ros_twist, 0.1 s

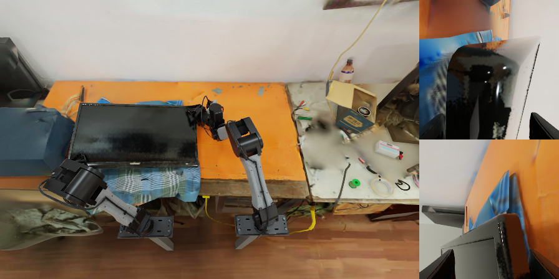R 549 65 54, 63 75 -21, 1 -28 -96, 57. L 267 518 70, 93 22 -29, 28 3 96, 65. Camera -172 2 940, 53 -3 -85, -2 -100 2

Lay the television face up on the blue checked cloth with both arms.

right_twist: {linear: {x: 0.011, y: -0.080, z: -0.005}, angular: {x: 0.00, y: 0.00, z: 0.00}}
right_gripper: {position: 0.064}
left_twist: {linear: {x: -0.118, y: -0.013, z: -0.001}, angular: {x: -0.05, y: 0.08, z: -0.02}}
left_gripper: {position: 0.064}
